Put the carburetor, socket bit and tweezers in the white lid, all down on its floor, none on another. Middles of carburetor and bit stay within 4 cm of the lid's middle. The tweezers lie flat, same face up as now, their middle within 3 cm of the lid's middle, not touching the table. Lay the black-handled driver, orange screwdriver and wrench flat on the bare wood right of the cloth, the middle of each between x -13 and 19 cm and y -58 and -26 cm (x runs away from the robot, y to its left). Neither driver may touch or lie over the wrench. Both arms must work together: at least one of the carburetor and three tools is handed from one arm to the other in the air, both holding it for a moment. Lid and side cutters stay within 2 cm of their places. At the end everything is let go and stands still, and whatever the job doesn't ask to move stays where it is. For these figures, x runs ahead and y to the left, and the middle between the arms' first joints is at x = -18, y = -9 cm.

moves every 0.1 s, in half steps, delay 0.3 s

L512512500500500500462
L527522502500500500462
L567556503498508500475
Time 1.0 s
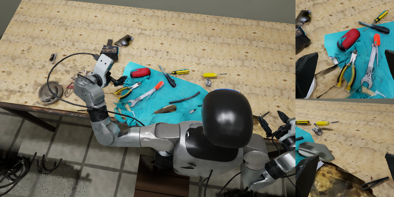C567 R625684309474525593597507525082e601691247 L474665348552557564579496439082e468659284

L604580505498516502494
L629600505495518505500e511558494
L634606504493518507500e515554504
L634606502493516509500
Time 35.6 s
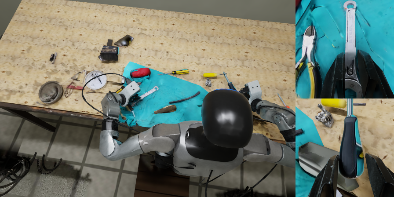C567 R604695335472566570595507531032e631663263 L493706338560569540555500417013e470669273

R669498458500520490490
R636542465496516490490
R605582470495514493490
R554582481495508495490
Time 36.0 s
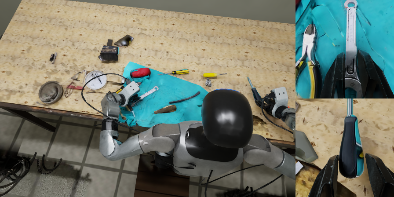C567 R629695328480568571597505522032e629660252 L493706338560569540556500417013e470669273

R528566483495504497490
R509536492
R508522497
R507512495
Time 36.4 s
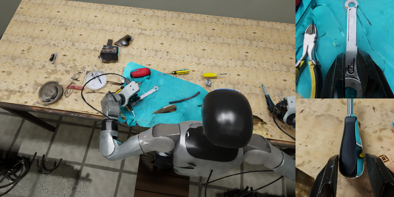C567 R645706324488569571599502515032e628663252 L492706338560569540556500417013e470669273

R507504495
R506500497
R506498497
R506498497
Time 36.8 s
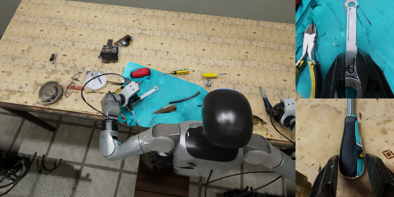C567 R645710323488569571599502515032e627666253 L492706338560569540556500417013e470669273

R506498497
R504498497
R504498497
R502496500
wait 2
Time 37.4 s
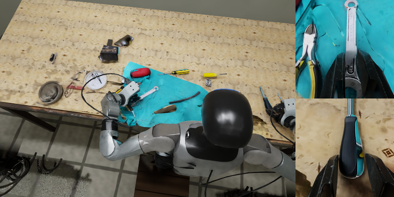C567 R646711323488570571599502515032e627665253 L493706338560569540556500417013e470669273

hold
hold
R498500500500500500514 L504506501498500500518
R500500500500500500512 L509514505498502500518
R500486500500500500510 L513528508496504503511
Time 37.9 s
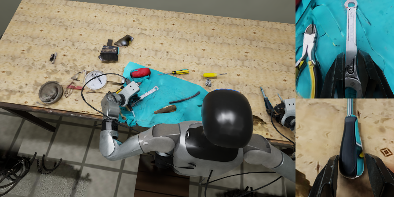C567 R646710323489570571599501515032e628665252 L493706338560569540556500417013e470669273

R500474500 L513538508499504504500
R498444500 L509534505
R498422500 L504526501
R498428500 L500512502
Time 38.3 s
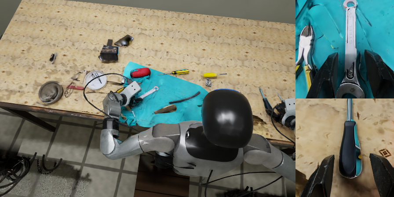C567 R646709323489570571599500515043e628664252 L494709339560570539555499416030e470669274

R499442504 L500506502
R498468502 L500504500
R500486500 L500504500
hold
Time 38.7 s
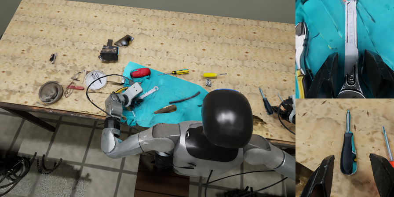C567 R646698323489570570599500515043e629658251 L495712339560571538554500416031e471671275

hold
L500504500
L498504498
L498504498
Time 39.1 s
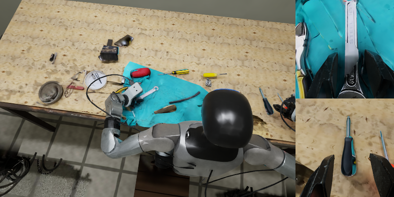C567 R646695323489570571599500515043e629657251 L495712339560570539554500416031e471671275

L498504498
L498502498498500500470
L498500498498500500469
L497494496498500500483
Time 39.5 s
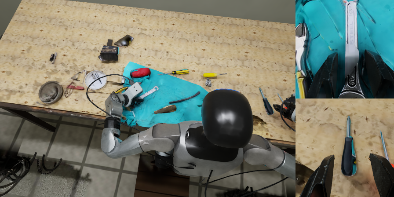C567 R646695323489570571599500515043e629657251 L495712339560570539554500416031e471671275

L498494498498500500484
L498476498498502500484
L500460500
L517420505507530495490
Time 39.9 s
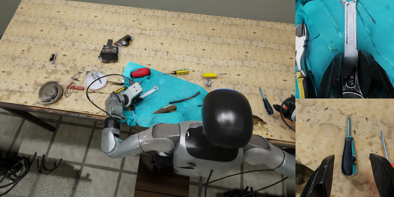C567 R646695323489570571599500515043e629657251 L495712339560570539554500416017e471671275

L535388513514554488490
R479498506500498502500 L568398521516566487490
R459496511502494502500 L593424523514564488490
R410490529511468504500 L612464514507556493490
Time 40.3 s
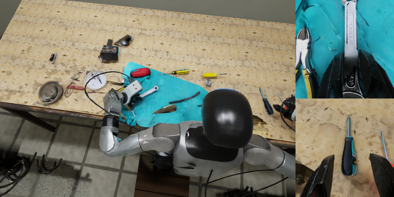C567 R646695323489570571599500515043e629657251 L496705339563571532546499411017e470668278

R372486546519442507500 L609486508502546498490
R345484558521424507500 L611502500501538504490e520496572
R338488559519418505500 L615504499502534510490
R335492546514416500500 L623508494503532516490
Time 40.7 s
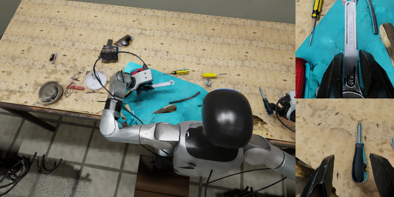C567 R637693326481567572597502525043e629658252 L512692344575565513512507401017e470664292

R333498532510418496500 L629508493506530521490
R335506509504422489500e504520586 L627510493509524527490
R338508499501428484500e495524594 L625508497511520531490
R345522495500436478500 L595508500511512527490
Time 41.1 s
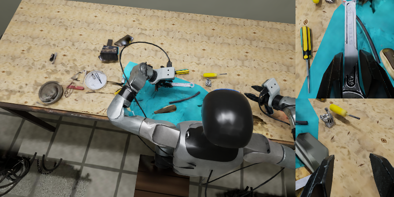C567 R608688338445555563574498567043e631660263 L534691345573568499490510401017e477665306

R350530503502440475500 L566506505510506523490
R378548510499462482500 L528502508506502513490
R406560518498484486500 L512494508507500505490
R448550517496500490500 L502492510
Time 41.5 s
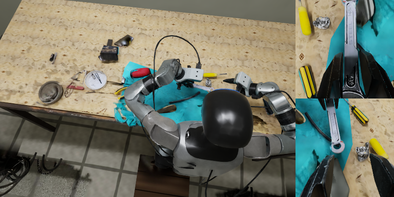C567 R575686341425557534533487593043e629665283 L556693344560579494475512404017e491665322

R473530511501500492500 L503488508506500497490
R495512507503500493500 L505486505506502497490
R495502505 L505486505506502497490
R497496505 L505486505
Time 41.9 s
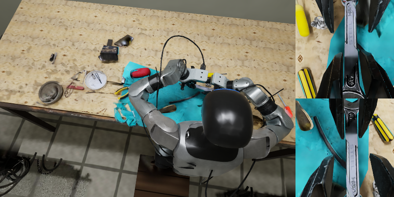C567 R563694343425561527526489596043e624669294 L557694344558581495475512404017e494665324

R495494505 L503490504
R495494505 L502494502
R495494505
R496496503
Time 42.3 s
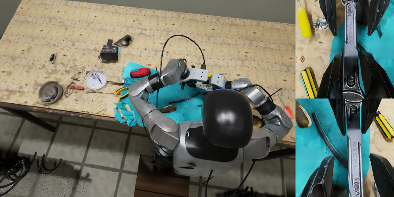C567 R563695343426562527527489596043e623670294 L558693345559581496474513404017e494664325

hold
hold
hold
hold
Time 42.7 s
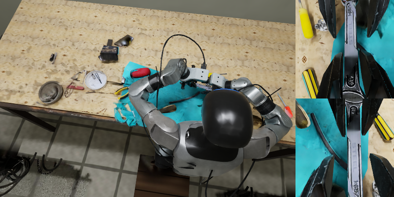C567 R563695343427562528526487596043e623670295 L558692345559581496474514404017e494664325

R498500498500500500460
R500500498500500500460
R500500500500500500471
R500500498498500500485
R500500498498500500484
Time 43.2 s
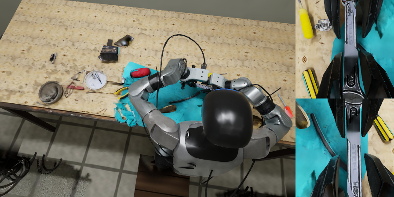C567 R562694344427562529526486596023e623669295 L558692345559581496474514404017e494664325

R500500498498500500484
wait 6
L500500502500500500540
L498500502500500500540
L498500498498500500531
L497502496498502500511
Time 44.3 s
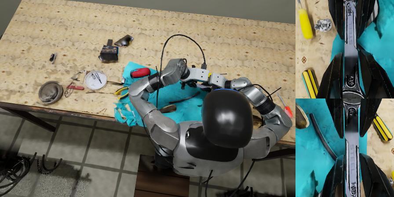C567 R563695344427562529526487596016e623669295 L558692345559581496474514404021e494664325

L497502496
L497502496
hold
L494486499498496498500
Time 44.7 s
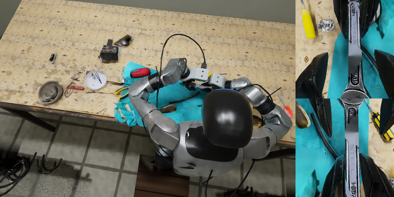C567 R563695343427562528526487596016e623669295 L558692345559580497474515405056e494664325

L486468500497490496500
R525502494 L489462498496468487500
R549502490 L497464496496450476500
R587498486498526500490 L507478495496442474500
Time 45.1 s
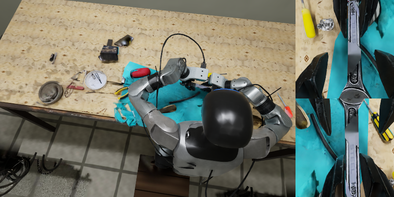C567 R562694344427562528526487596016e624669293 L556690346560580498477515404056e494665324

R609494486496554501490 L512490496498444476500
R621490482492572501490 L506496499500460486500
R621484486492578503490 L498500498499474494500
R632480486492580501490e508482412 L497502494497484496500
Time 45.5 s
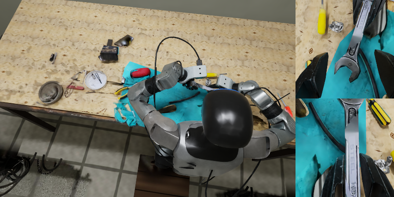C567 R574697341430563534535490593016e627668286 L557686345568572514505514401056e493668323

R643480484492580499490e501488421 L505502491497486494500
R653496479488582498490 L505502493497484494500
R656508476486582498490 L506506489495486495500
R620544480486564498490 L509506490495484495500
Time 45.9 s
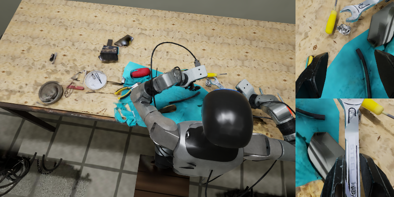C567 R596698336452568556575498566016e631663269 L558685346569568527523514404056e496671323

R583570486488544498490 L509506490497482494500
R543570491491522497490 L515508491496474490500e479488493
R527562491493510495490 L519514491496470490500e477482494
R513538496 L523516492494466491500
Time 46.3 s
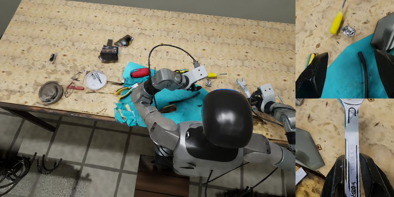C567 R619702333479573565596502529016e630665260 L558684346567565536535515407056e496672323

R510528496 L529514491494470491500
R508514497 L530524497492462491500
R508508497 L536532500490456491500
R508504497 L548542508485442492500
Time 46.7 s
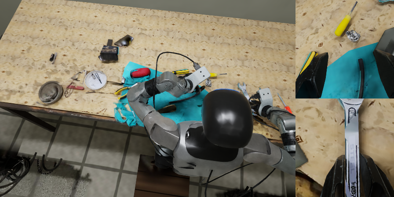C567 R622711332483575564598503522016e629668259 L561685347563560549553513416056e493669323

R508506497 L556544517483432495500
R506504497 L546538519481438497500
R506504497 L522528525488448502500
R504502497 L507516517494470503500
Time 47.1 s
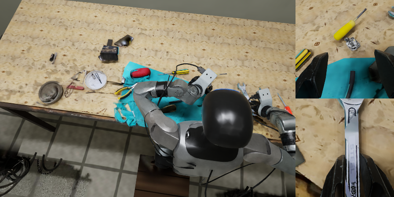C567 R623712332483575565597502522016e628669259 L569689347552559562574505433056e500668326

R504502497 L503508508498488502500
R502502498 L498502502
hold
hold
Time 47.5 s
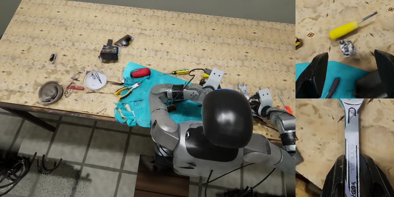C567 R623712332484575564598502522016e628669259 L575694350535564569589500455056e515675327

hold
hold
hold
hold
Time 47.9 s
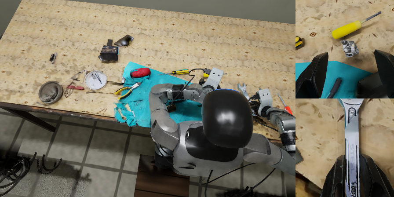C567 R623712332484575564598502522016e628669259 L574694350533564569590501456056e515675327

hold
R500500500500500500514 L505506507500500500493
R500500500502500500512 L511514516498502500493
R500484500502500500510 L517536530494502503495
R500468500 L520556535491504506500
R498434500 L515568530493504505500
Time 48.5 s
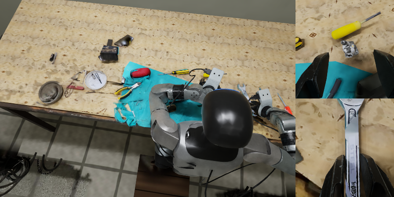C567 R623712332484575564598502522022e628669259 L575694351533564570590501456052e515675327

R496410501 L508570521494502503500
R496418499 L502552510e503536479
R494436499 L501534504e503532481
R494466499 L500514502
